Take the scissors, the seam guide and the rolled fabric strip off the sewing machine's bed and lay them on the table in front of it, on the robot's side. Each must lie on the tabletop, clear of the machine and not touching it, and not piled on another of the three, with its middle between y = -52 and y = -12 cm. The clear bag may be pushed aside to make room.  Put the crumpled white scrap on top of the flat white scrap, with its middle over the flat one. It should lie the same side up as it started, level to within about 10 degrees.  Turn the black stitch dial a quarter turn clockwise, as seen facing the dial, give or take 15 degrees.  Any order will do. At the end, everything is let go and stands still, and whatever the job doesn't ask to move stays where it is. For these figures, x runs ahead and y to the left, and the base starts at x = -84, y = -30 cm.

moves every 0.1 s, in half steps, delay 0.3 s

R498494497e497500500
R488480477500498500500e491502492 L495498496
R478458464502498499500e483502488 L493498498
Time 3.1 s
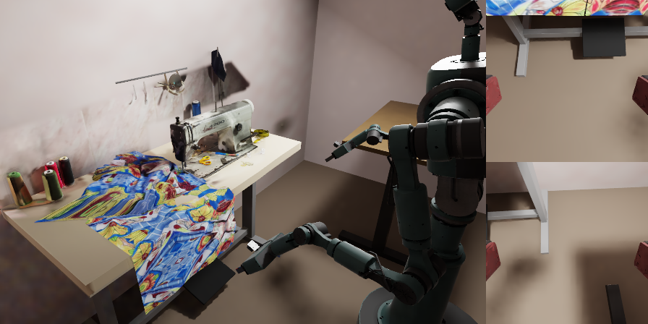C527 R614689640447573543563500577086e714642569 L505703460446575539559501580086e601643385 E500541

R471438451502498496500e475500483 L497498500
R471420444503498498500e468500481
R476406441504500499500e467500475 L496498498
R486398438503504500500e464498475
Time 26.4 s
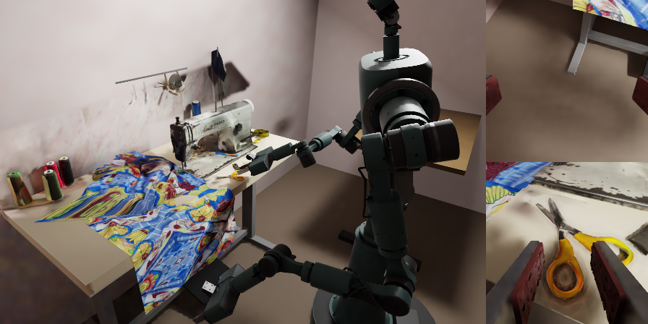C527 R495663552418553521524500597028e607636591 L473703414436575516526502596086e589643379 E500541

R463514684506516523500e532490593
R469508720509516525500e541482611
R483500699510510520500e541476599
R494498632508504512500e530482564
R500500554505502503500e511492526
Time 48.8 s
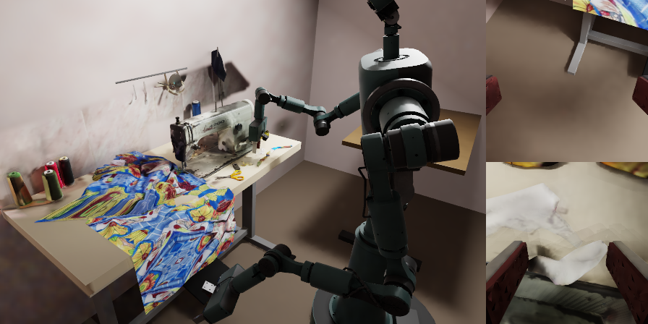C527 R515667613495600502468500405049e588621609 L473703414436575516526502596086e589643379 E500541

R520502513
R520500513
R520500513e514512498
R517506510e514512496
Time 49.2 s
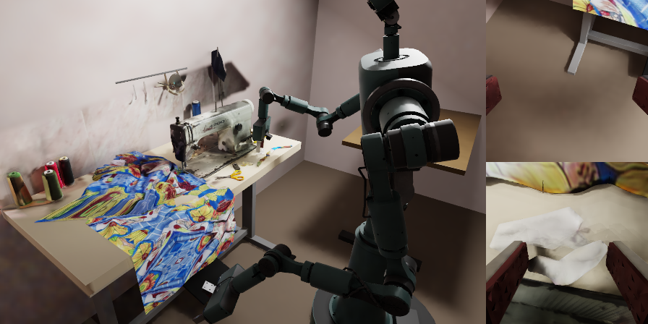C527 R520667616495600502468500405049e591623611 L473703414436575516526502596086e589643379 E500541

R515512508
R507514504
R501512502
R500506500500500500514
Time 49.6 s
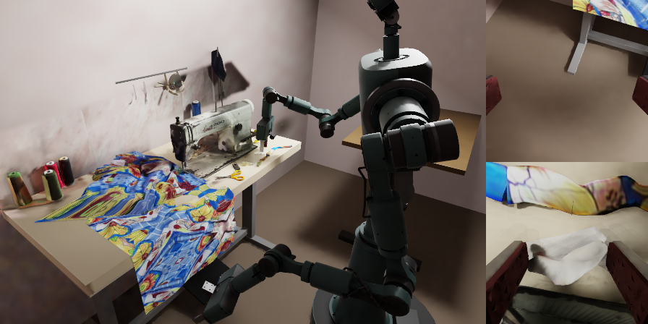C527 R524668618495600502468500405049e594625611 L473703414436575516526502596086e589643379 E500541

R500502500502500499514
R500500500502500499506
hold
hold
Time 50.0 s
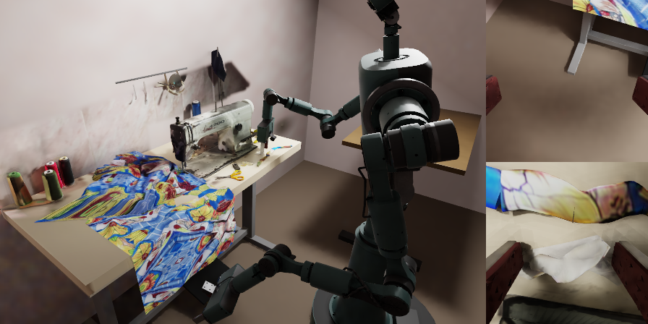C527 R524670618495600502468500405062e595625611 L473703414436575516526502596086e589643379 E500541

hold
R500490500
R500480500
R500476500
R500472500
R498482501
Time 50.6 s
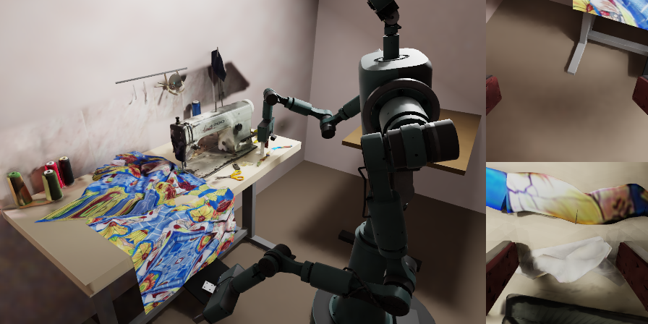C527 R524668618495600503468501405062e595625611 L473703414436575516526502596086e589643379 E500541

R498484501
R500478500
R500486500
hold
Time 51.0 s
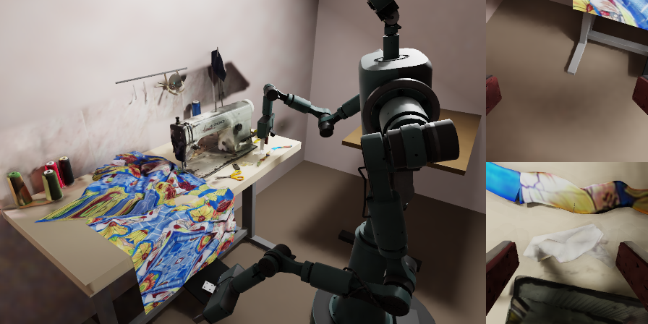C527 R524663618495600503468501405062e593624612 L473703414436575516526502596086e589643379 E500541

hold
hold
hold
hold
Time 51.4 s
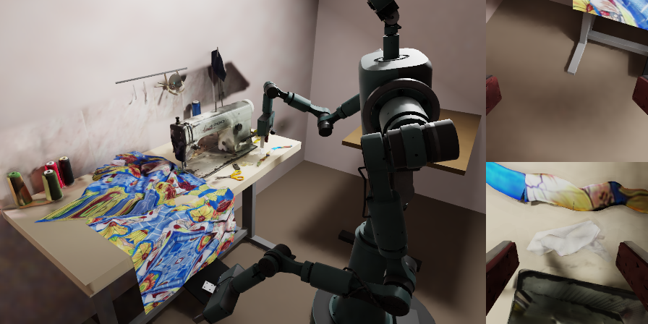C527 R524661618495600503468501405062e592623612 L473703414436575516526502596086e589643379 E500541

hold
hold
hold
hold
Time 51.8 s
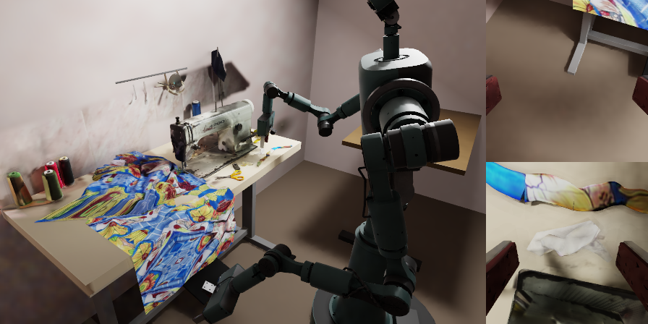C527 R524661618495600503468501405062e592623612 L473703414436575516526502596086e589643379 E500541

hold
hold
hold
hold
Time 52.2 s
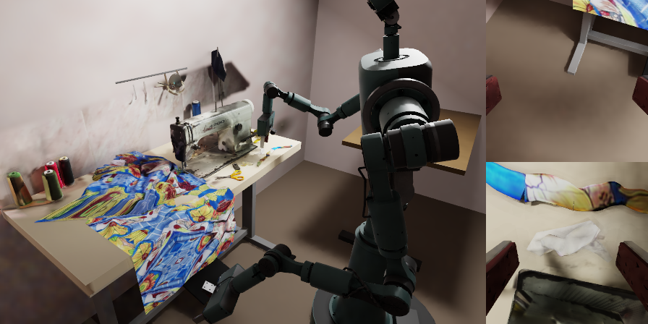C527 R524661618495600503468501405062e592623612 L473703414436575516526502596086e589643379 E500541

done
